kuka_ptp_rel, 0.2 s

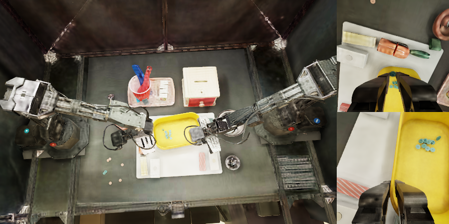R joints 10 -1 46 7 10 -11, -76 -91 51, -12 54 -83, 97 26 2, 5. L joints -11 6 15 0 69 154, -63 101 106, 1 2 -100, 97 26 1, 10. Camera -289 27 976, 36 -2 -93, -6 -100 -1

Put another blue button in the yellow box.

R: GRIP(0.0)
L: PTP_REL {A1 2.10, A2 2.69, A3 -3.39, A4 0.02, A5 0.59, A6 1.68}
L: GRIP(0.0)
